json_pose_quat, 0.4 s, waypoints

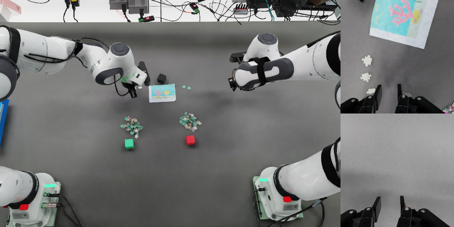R 460 -401 84, 0 0 -100, 13 -99 0, 35. L 466 137 30, 0 1 -100, -95 -30 0, 30. Camera -80 -29 1024, 40 -3 -92, -3 -100 2
{"right": {"position": [0.460, -0.401, 0.084], "rotation": [0.001, 0.998, 0.066, 0.002], "gripper": 0.035}, "left": {"position": [0.466, 0.137, 0.030], "rotation": [0.003, -0.807, 0.591, 0.001], "gripper": 0.030}}

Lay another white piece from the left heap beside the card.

{"right": {"rotation": [0.000, 0.998, 0.066, 0.001]}, "left": {"position": [0.293, 0.115, 0.044], "rotation": [0.092, -0.748, 0.656, 0.037], "gripper": 0.024}}
